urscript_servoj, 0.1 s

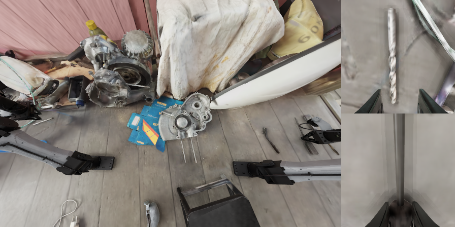R joints -63 121 87 -57 0 -73, 176 -784 20, 0 1 -100, 17 -98 -1, 22. L joints 56 138 122 -69 -10 -60, 251 854 55, -10 18 -98, 90 44 -1, 36. Camera 92 3 612, 34 3 -94, 3 -100 -2
servoj([-1.1049, 2.1152, 1.5255, -0.9893, -0.0012, -1.2806]) # right
rq_move(197) # right
servoj([0.9705, 2.4023, 2.1280, -1.2064, -0.1808, -1.0440]) # left
rq_move(163) # left

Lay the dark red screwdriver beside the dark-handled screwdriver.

servoj([-1.1040, 2.1160, 1.5257, -0.9888, -0.0017, -1.2807]) # right
rq_move(110) # right
rq_move(165) # left
